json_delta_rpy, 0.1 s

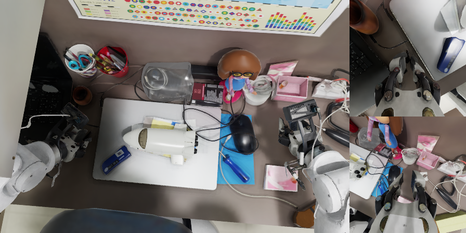R 427 -330 167, 71 29 -64, 38 -93 0, 22. L 350 220 40, 44 -33 -84, -54 -84 5, 8. Camera 203 -59 1029, 23 2 -97, 9 -100 0

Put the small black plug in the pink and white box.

{"right": {"position": {"x": -6.2, "y": 8.5, "z": 1.2}, "rotation": {"roll": 0.3, "pitch": -0.2, "yaw": 2.3}}, "left": {"position": {"x": -2.1, "y": -3.4, "z": 5.2}, "rotation": {"roll": -1.9, "pitch": -0.6, "yaw": -2.2}, "grip": 0.01}}
